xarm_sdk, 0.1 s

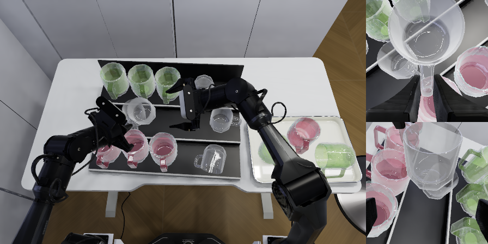R 369 46 243, 11 81 -58, 93 12 35, 99. L 315 181 237, 61 -31 -72, -61 -77 -19, 13. Camera -7 -7 881, 46 3 -89, 2 -100 -2
right.set_servo_cartesian([368.7, 45.6, 243.5, 148.8, -47.7, 121.3])
right.set_gripper_position(843)
left.set_servo_cartesian([315.5, 180.8, 237.0, -165.6, -41.6, -48.3])
left.set_gripper_position(111)

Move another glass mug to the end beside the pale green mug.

right.set_servo_cartesian([374.2, 4.3, 239.2, 150.2, -48.1, 117.7])
right.set_gripper_position(849)
left.set_servo_cartesian([318.5, 220.5, 245.0, -172.3, -37.1, -34.7])
left.set_gripper_position(0)
